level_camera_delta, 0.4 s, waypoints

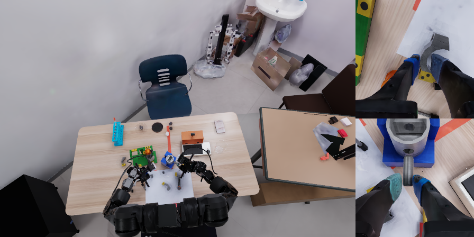R -23 1191 347, -63 71 33, 47 0 88, 12. L -222 1223 281, 21 97 14, 54 0 -84, 12. Camera 1251, -2 87 50, 100 2 0

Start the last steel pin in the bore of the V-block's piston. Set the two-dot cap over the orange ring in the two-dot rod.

R500500500500500500488 L503513498500500500488
